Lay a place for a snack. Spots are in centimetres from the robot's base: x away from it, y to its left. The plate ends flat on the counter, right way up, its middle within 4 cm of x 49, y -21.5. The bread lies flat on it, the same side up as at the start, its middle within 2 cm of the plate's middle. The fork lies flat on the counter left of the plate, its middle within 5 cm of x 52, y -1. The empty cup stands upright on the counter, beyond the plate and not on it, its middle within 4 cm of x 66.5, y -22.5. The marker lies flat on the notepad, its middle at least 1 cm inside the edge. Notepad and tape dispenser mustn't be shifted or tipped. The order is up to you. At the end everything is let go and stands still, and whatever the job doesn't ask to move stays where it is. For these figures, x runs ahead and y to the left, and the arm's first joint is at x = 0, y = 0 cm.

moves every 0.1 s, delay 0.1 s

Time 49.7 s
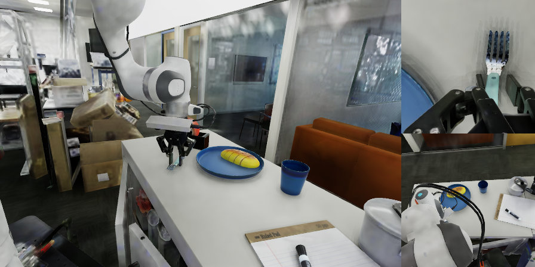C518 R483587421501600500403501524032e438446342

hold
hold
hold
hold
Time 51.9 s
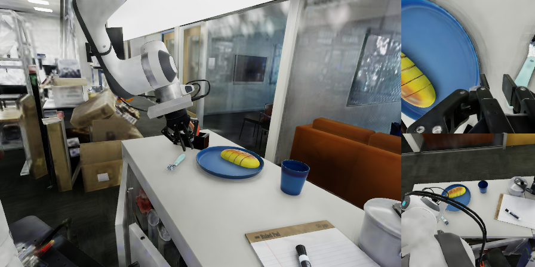C518 R495573423537593499407537503024e433442337

R513509511501497492500
R513509511501497492500
R510507510501498494500
R508506509501499496500
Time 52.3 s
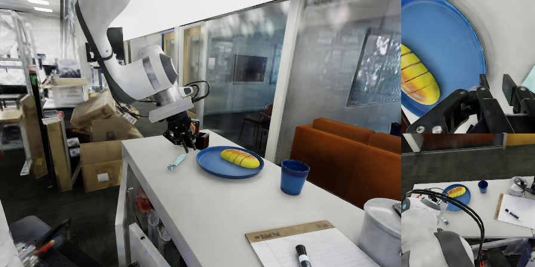C518 R497574423542591500409542500024e434443338

R506505509501500497500
R506504509501500497500
R506504509500500497500
R506504509500500497500
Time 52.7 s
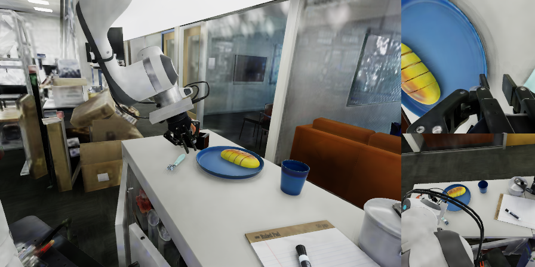C518 R497574424542591501409542500024e434443339

R505504508
R504504506
R503502503
R502501501
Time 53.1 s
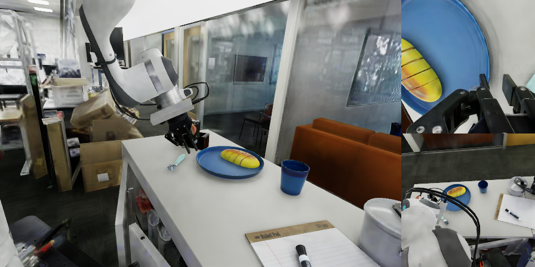C518 R498576426544590501410544500024e434444341

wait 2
R499498499
R498498499
R499498499
R499498499
R499498499
R499498499
R499498499
R499498499
R499499499
R499499498
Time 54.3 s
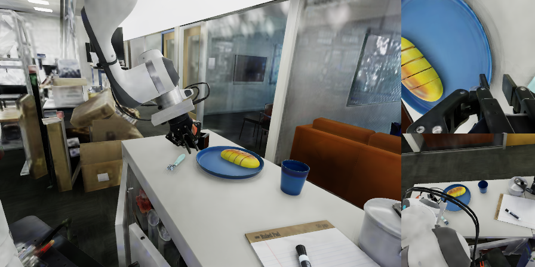C518 R499575426544590501410544500024e435444341

R498500498
R498500498
R498500498
R498500498
R502508497
R507516497
R510520497
R513524500
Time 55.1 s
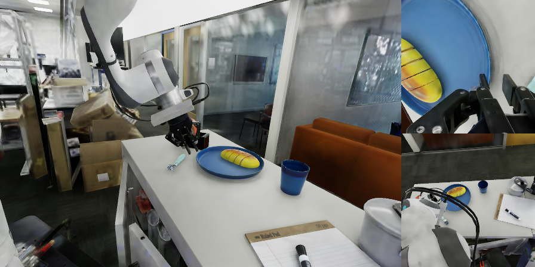C518 R499577425544590500410544499024e435445342

R513524502
R513523504
R511517505
R511512506
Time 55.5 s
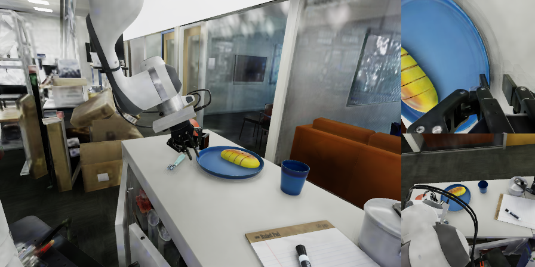C518 R500582424544590500410544499024e436446344

R510508507
R509506507
R509505507502500499476
R509506507502500499476
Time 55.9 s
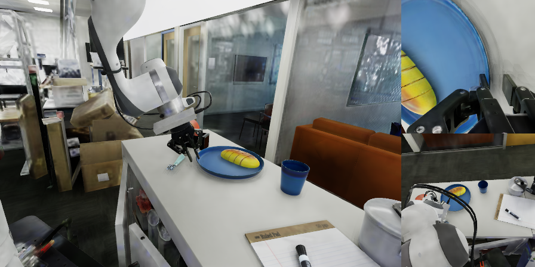C518 R501582424544590500410544499021e437447345

R508506506501500500479
R506505504501500500490
R502505503
R500505501
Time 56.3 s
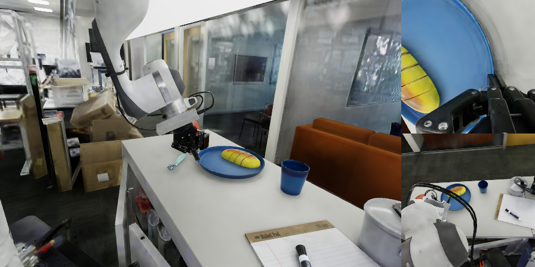C518 R503582425545589501411545500004e438447345

R499505500
R498505499
R498505499
R498505499
R498505499
R498497499
R498490499499500499496
R498484499
R498477499499500498496
R498477499
R497478498
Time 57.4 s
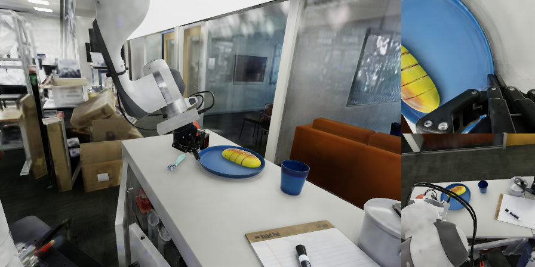C518 R503582426545589502411545500004e438447345

R497481497
R496483496
R496484495
R496484495
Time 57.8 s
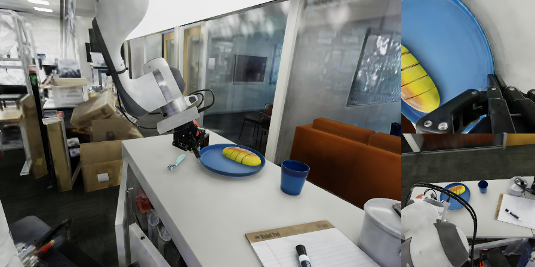C518 R503581426546589502411546500004e437447345

R497485496
R496489496
R496495496
R496500496
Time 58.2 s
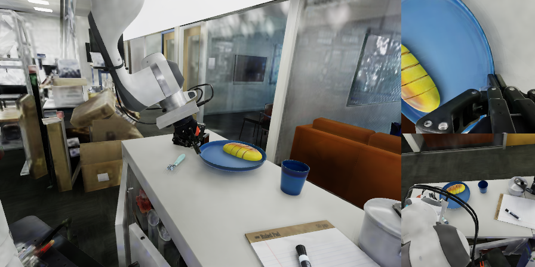C518 R503576426547588501412547500004e436445343

R497503497
R499503498
R500502500
hold
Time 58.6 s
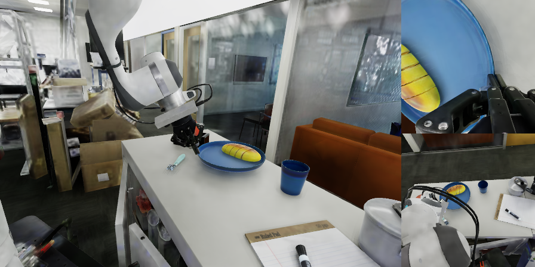C518 R502577425546589500411546499004e436445342

R501501502
R501501502
R501501502
R501501502
R501501502
R501501502
R501501502
R501501502
R501501502
R501501502
R501501502
R501501502
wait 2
R499501488500508500496
R497501476500516500496
